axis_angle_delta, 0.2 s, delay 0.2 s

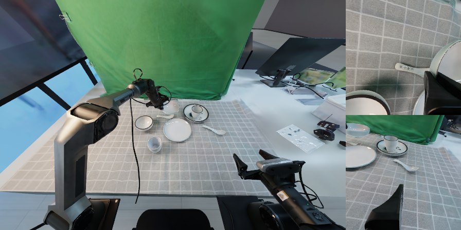R 172 -291 139, 93 3 -38, 10 -98 18, 99. L 497 93 90, 30 -25 -92, 11 -95 29, 6. Camera 23 23 527, 68 -1 -73, 1 -100 2

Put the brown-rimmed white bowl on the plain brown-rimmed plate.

left position: -6.4 -2.0 2.5; rotation: -0.19 -0.17 -0.97 7.9; gripper: 0.0
